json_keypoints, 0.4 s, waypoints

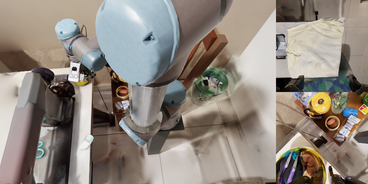R 341 -486 56, 5 -5 -100, -70 71 -7, 12. L 376 337 413, 46 1 -89, 2 100 3, 87. Camera 142 14 765, -4 -49 -87, -99 10 -1
{"right": {"points": [334.9, -480.9, 175.7, 352.0, -498.0, 57.0, 329.2, -475.0, 54.9]}, "left": {"points": [320.7, 335.9, 519.8, 377.0, 390.9, 414.6, 374.7, 283.9, 411.9]}}

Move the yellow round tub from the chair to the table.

{"right": {"points": [332.8, -479.4, 203.0, 350.1, -496.7, 84.3, 326.9, -473.4, 82.1]}}
